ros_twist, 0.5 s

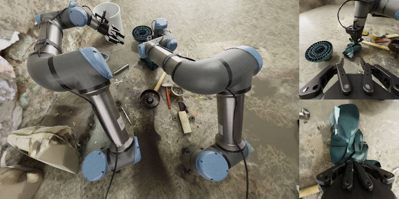R 744 -33 58, 5 6 -100, 74 -67 0, 1. L 785 209 218, 3 -77 -64, -100 -3 -1, 57. Camera 77 14 769, 40 0 -92, 0 -100 0

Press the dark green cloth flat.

right_twist: {linear: {x: 0.036, y: -0.022, z: -0.014}, angular: {x: 0.00, y: 0.00, z: 0.00}}
right_gripper: {position: 0.000}
left_twist: {linear: {x: 0.000, y: 0.000, z: 0.000}, angular: {x: 0.00, y: 0.00, z: 0.00}}
left_gripper: {position: 0.057}
